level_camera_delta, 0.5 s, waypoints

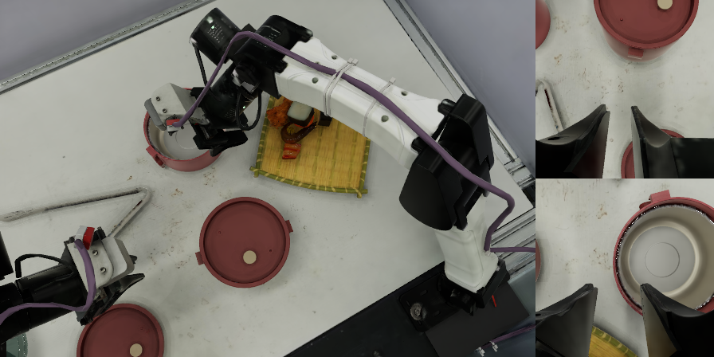R -95 659 254, -60 73 -32, -49 -1 87, 40. L -181 595 34, 70 59 40, 51 -3 -86, 20. Camera 775, 1 96 27, 100 -1 0

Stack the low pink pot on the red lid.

R494502488496492500501 L498502490507516488502
